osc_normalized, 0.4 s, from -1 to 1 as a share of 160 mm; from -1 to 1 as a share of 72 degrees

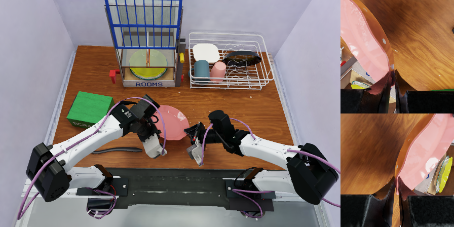R 217 -34 83, 14 83 -55, 41 46 79, 4. L 215 114 127, 18 -37 -91, -46 79 -41, 4. Camera -168 68 934, 49 -3 -87, 1 -100 5

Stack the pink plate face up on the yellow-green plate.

[0.001, -0.001, 0.005, 0.001, -0.001, 0.002, 0.30, -0.004, -0.006, 0.000, -0.002, -0.001, 0.000, 1.00]
